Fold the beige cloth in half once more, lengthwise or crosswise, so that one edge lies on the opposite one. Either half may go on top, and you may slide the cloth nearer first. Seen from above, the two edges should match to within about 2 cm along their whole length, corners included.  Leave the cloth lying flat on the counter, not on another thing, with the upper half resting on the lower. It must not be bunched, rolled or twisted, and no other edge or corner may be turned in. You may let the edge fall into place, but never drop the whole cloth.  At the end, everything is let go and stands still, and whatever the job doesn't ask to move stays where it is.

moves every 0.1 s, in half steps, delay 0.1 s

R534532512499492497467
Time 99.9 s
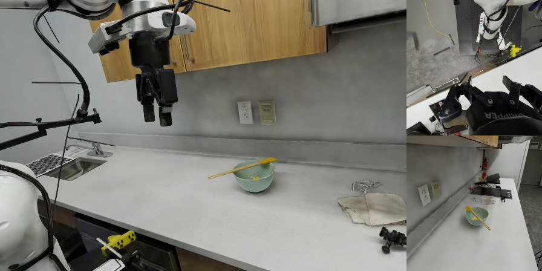C519 R472534370489599488447504585087e372475329

R569564527499486493467
R599596538499478491471
R613614540497474492481
R619620538495472491489
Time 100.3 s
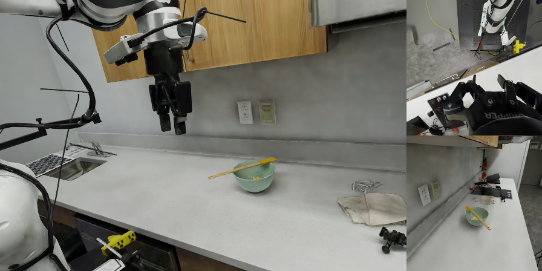C519 R480542374493599489442505582061e377473331

R621618537495472491500
R621614537496470489500
R621612539496470489500
R621610539496470489500
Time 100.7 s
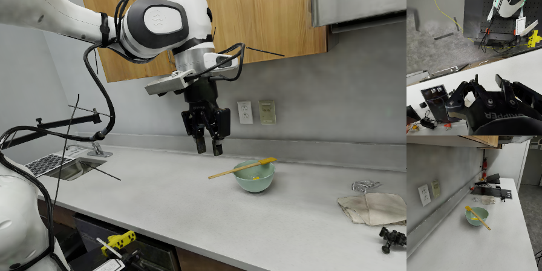C519 R497559381499599487433509574054e391469339

R621608539496470489500
R626604541496472489500
R631602541497472488500
R636600543497470488500
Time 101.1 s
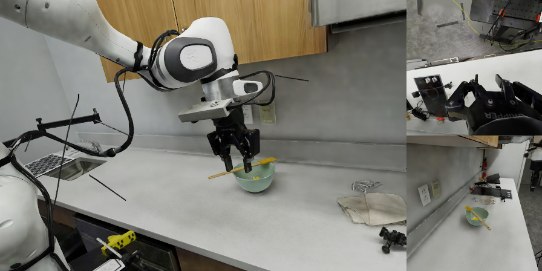C519 R513576387506599487425513564054e407469348

R638598544495470487500
R642594545494470489500
R645592547494470489500
R651586549494470489500
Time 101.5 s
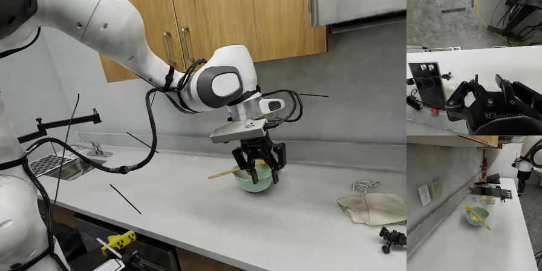C519 R530591394513598488418518554054e424473358

R655584549495470487500
R660582549495470487500
R660582547495470487500
R662580550497472488500
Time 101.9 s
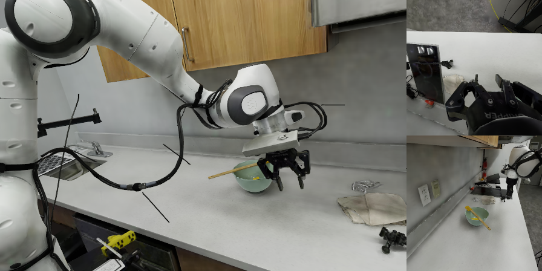C519 R549603401520597489412523542054e441483368

R660582553497472488500
R657580556498472488500
R652578556498472488500
R645574553498474488500
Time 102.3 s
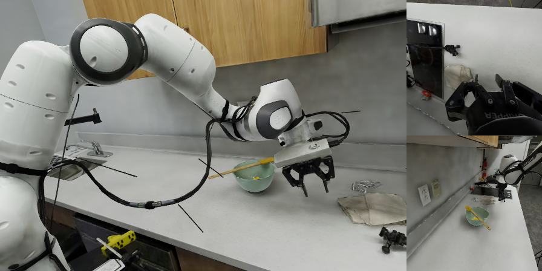C519 R569615407526596490409528530054e455497374

R639570551498476488500
R622560546500482489500
R605550539501486492500
R573532527500490496500
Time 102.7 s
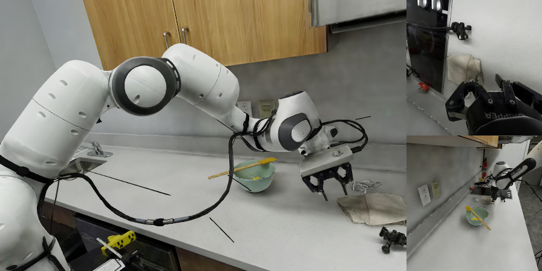C519 R585624414532595492408533521054e465514377

R548516516501494498500
R527504507
R515498504
R508496501
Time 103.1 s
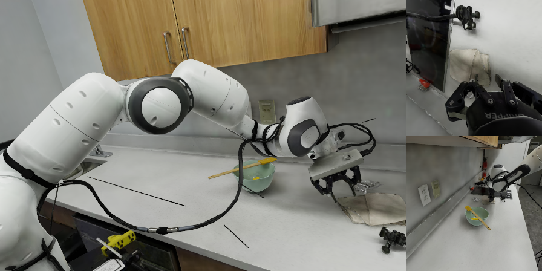C519 R592628416534594494408535519054e469522378

hold
hold
hold
hold
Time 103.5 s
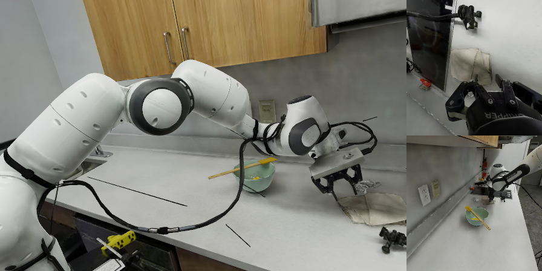C519 R593627417535594494408535519054e469523378

hold
hold
hold
hold
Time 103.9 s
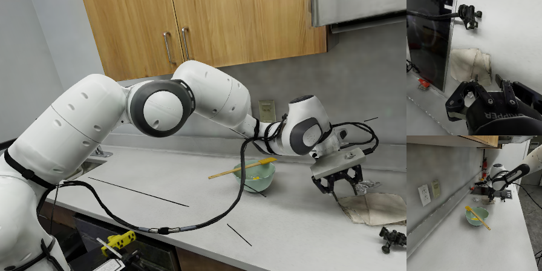C519 R593627416533594494408534518054e470523377

hold
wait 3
R498506499
R498512499
R498516499
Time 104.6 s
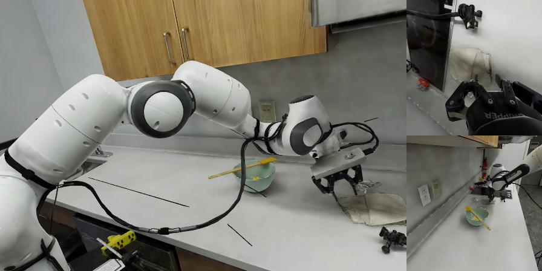C519 R593628416533594494408534518054e470524377

R500518500
R502518501
R504516502
R504516502
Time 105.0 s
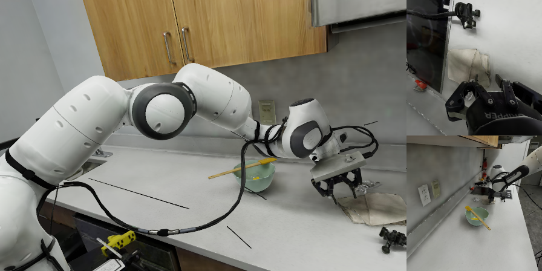C519 R592630416532594494407533518054e470525377

R506518502
R506516502
R507518503
R507518503
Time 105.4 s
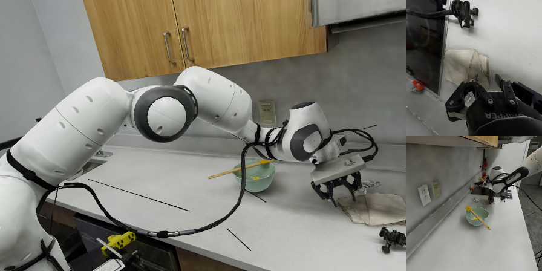C519 R592633416531595493407532518054e471526378

R509516504
R509516504
R509518504
R509516504502500494500
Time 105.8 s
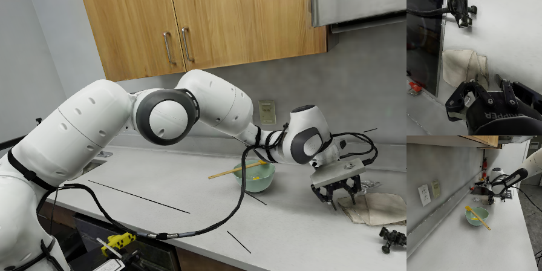C519 R592635416531595493407532518054e471528378

R511518505502500494500
R511518505502500494500
R511516505503500493500
R511520505503500493500
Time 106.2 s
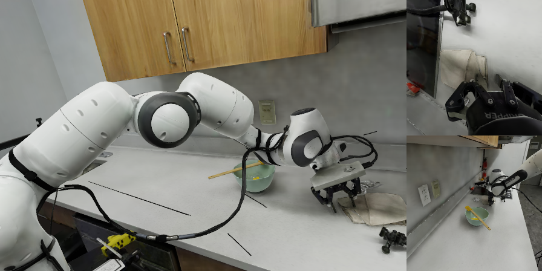C519 R592637416531595493407531517055e472530378

R509526504502500494500
R500500500500500500500
hold
hold
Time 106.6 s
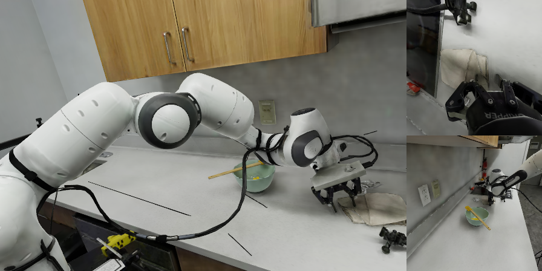C519 R592637416531595493407532517055e472530378

hold
R498502499500500500460
R498502499500500500460
R498504499501500498460
R498506499501500498460
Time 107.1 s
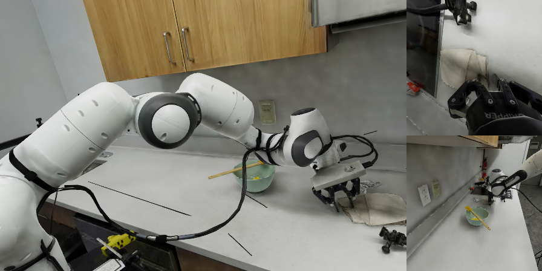C519 R592637416531595493407532517037e472530378

R498506499501500498468
R498506499502500496476
R500504500502500496486
R500504500502500494491
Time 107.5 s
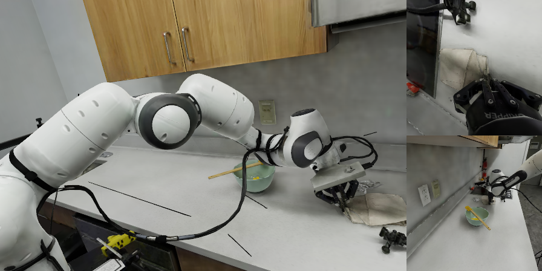C519 R592638416531595493407532517009e472530378

R503498499503500499491
R503490499504500502491
R504472500504500511491
R507454499507500520491
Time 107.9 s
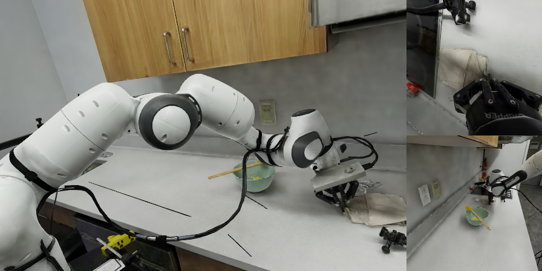C519 R592638416530595493406531517009e472530377

R508438501507500525491
R512432503508500527491
R510456507507500518491
R511482511507500509491
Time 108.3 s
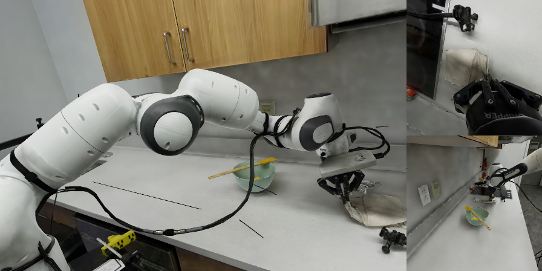C519 R592628414518598494403518518009e473531375

R507506514506500502491
R503516512
R502512512
R502506510
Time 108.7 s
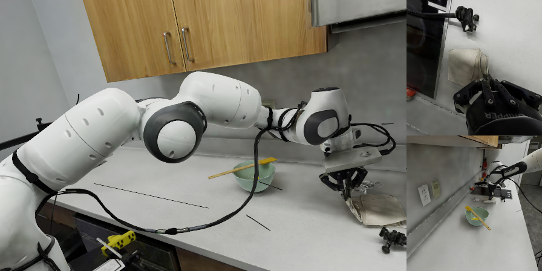C519 R592627415515599496403516518009e474534374

R504500511
R503500508
R502500505
R500502504
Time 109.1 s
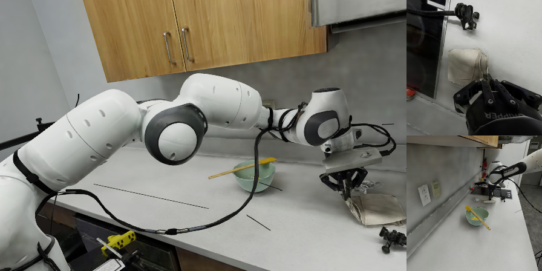C519 R593627415515599497403515519009e474535374

R498502504
R498502504
R498502504
R498502504
R498502504
R498502504
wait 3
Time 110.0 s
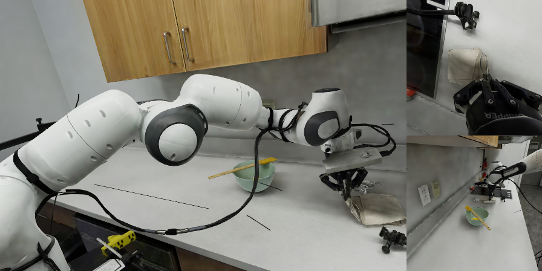C519 R593628416515599497403515519009e474535374

hold
hold
hold
hold
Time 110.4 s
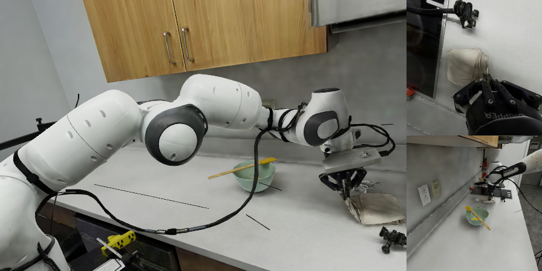C519 R593628416515599497403515519009e474535374

hold
R472498503500508504491
R441496510501514507491
R430494511501518509491
R407488508501524509491
R395480507501530509491
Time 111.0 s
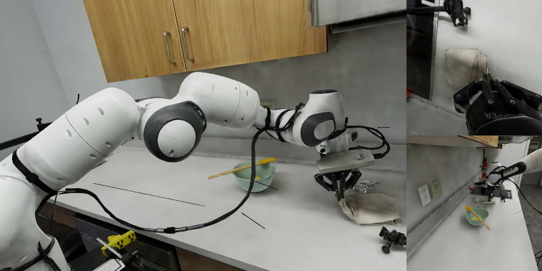C519 R588629419512599498403512523009e473533375

R407480499499526506491
R406480490500534504491
R404482485501542503491
R400484479501550503491
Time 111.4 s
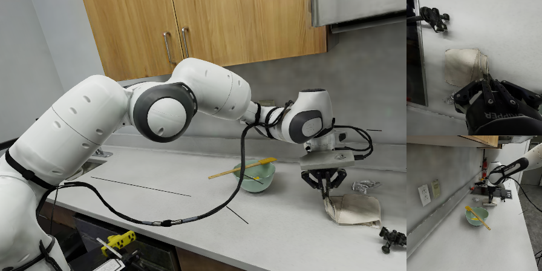C519 R578628422507600498407508535009e470523377

R396486479499554502491
R396484479500554500491
R395484481500556500491
R395484481500556500491
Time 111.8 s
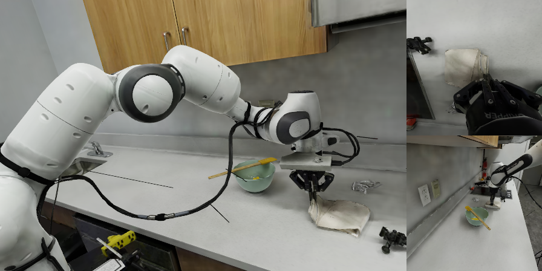C519 R568628421505600496418506557009e465514378

R396484479500556500491
R398482480502554501491
R400480479504554500491
R418468478513544506491
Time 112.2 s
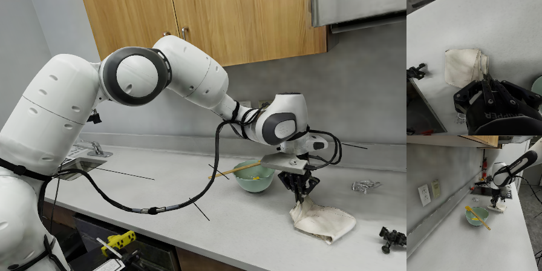C519 R557628420502600496436504577009e460506378

R435456474519534510491
R458444465530520517491
R476438459537512520491
R488442447544504525491
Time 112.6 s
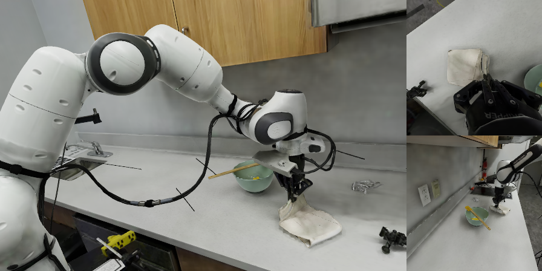C519 R552623418496600506450493586009e458500374

R496446439545500526491
R505458437545498528491
R515468439545498526491
R524482445545498526491
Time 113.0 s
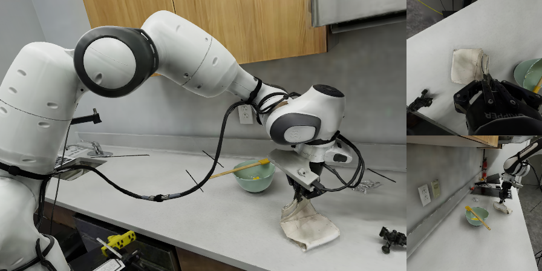C519 R553617408484594528454467583009e461499362

R531500448545498526491
R536518450545498526491
R541530450545498526491
R541542455537498520491
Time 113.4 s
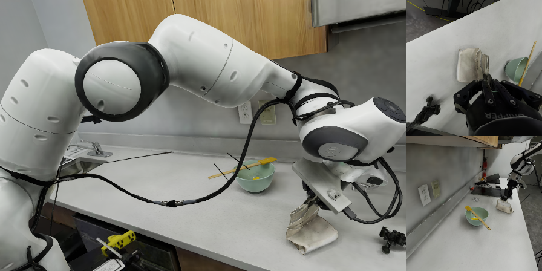C519 R557615397472583549460444573009e468507351

R539544460529498514491
R534540471521498511491
R524524491514498508491
R519518495509498504491
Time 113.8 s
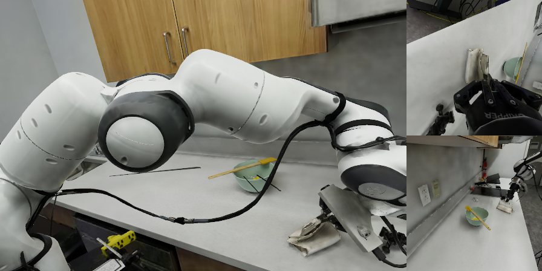C519 R561622390466573560464431563009e476521344

R515520496
R511520494
R508520492
R505518489
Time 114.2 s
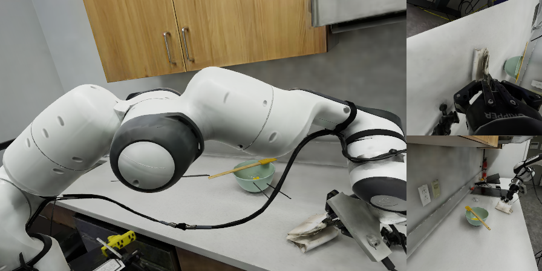C519 R564624389465571561464430561009e478528343

R503518488
R502516486
R502516486
R499510487
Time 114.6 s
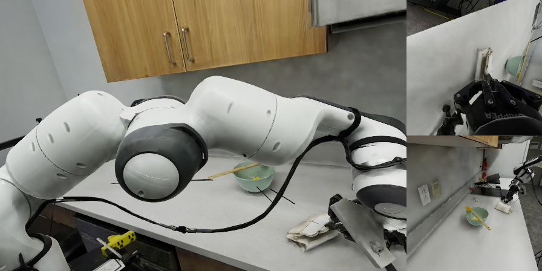C519 R565627388466570562464429561009e479531342

R498506488
R497504492
R495502491
R494502493
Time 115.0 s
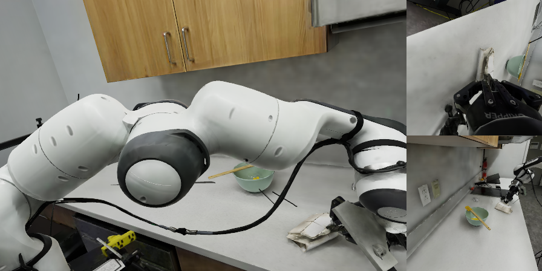C519 R566628387466570562464429560009e479533342

R494502493
R494502493
R492502492
R492502492
R492502492
R492502492
R492502492
R492502492
R492502492
R493502495
R495502496
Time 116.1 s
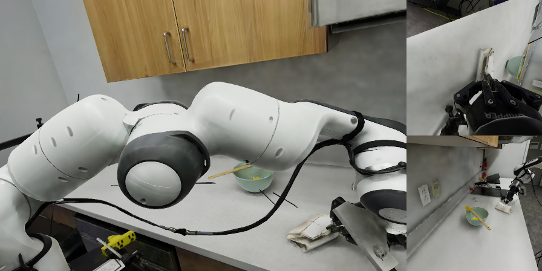C519 R566628387465570562464429560009e479533342

R496502498
R496500498
R496500498
R496500498
R497500497
R497500497
hold
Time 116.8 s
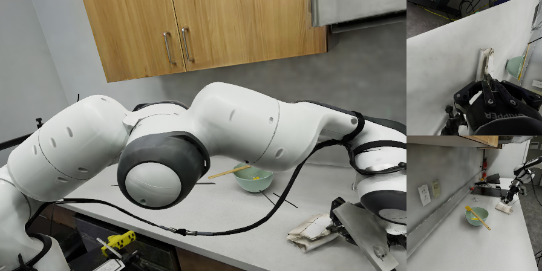C519 R565628387465570562464429560009e479533342

hold
hold
hold
hold
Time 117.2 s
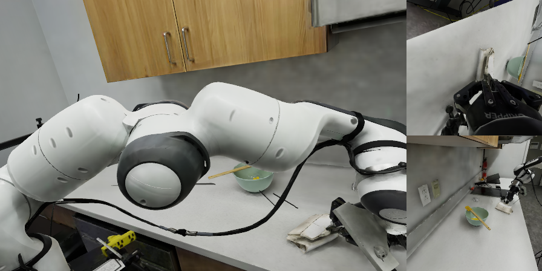C519 R565628386465570562464429560009e479533341

hold
hold
R499498502499502502540
R499498502499502502540
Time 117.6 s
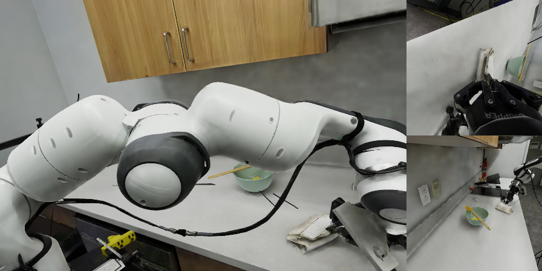C519 R565628386464570562465429561010e479533341

R500498500500500500540
R500496500500500500540
R505486493500500500531
R509476484500500500523
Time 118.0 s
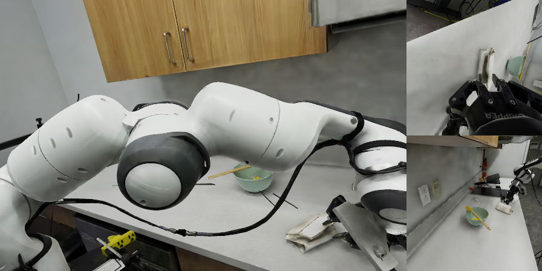C519 R565628386464570562465429561041e479533341

R515456476500500500514
R518440468500500500506
R520420469
R519408471
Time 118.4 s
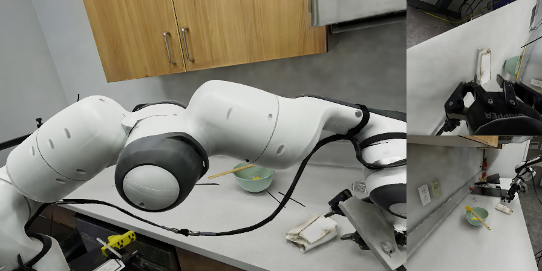C519 R567622383464570562466429561060e479533340

R512428483
R506454492
R500480500
R496496505
